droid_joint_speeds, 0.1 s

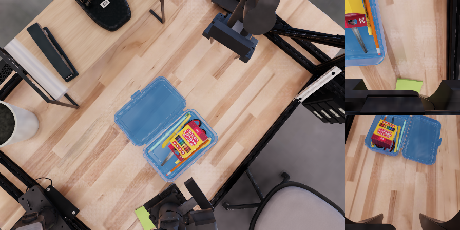R joints 15 60 39 -37 10 17, -83 -252 118, -6 53 -84, 99 11 -1, 74. L joints -32 117 86 -61 -2 -27, -233 226 66, 5 0 -100, -97 26 -5, 51. Camera -113 19 723, 3 -5 -100, -76 -64 1

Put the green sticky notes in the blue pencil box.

[0.00, 0.00, 0.00, 0.00, 0.00, 0.00, 0.00, -0.04, -0.28, -0.43, 0.19, 0.14, 0.09, 0.40]
